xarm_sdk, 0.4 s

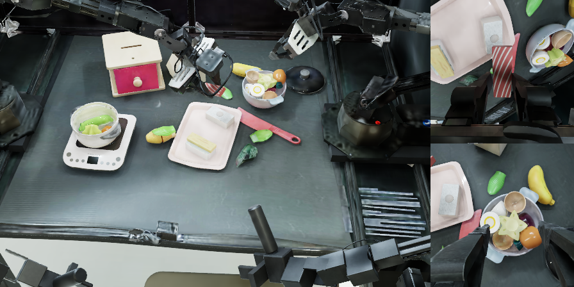R 119 -245 193, 33 62 -71, 89 -46 1, 47. L 37 -90 127, 2 -53 -84, 78 -52 35, 25. Camera -916 -147 980, 67 4 -74, 5 -100 -1
right.set_servo_cartesian([118.9, -244.8, 192.7, 179.4, -44.8, 63.0])
right.set_gripper_position(575)
left.set_servo_cartesian([37.2, -89.8, 126.7, 157.4, 23.8, 46.6])
left.set_gripper_position(307)

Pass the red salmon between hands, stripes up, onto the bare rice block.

right.set_servo_cartesian([120.9, -243.9, 192.7, 179.4, -44.3, 62.7])
right.set_gripper_position(582)
left.set_servo_cartesian([45.4, -101.1, 89.9, 173.2, 7.7, 52.9])
left.set_gripper_position(110)
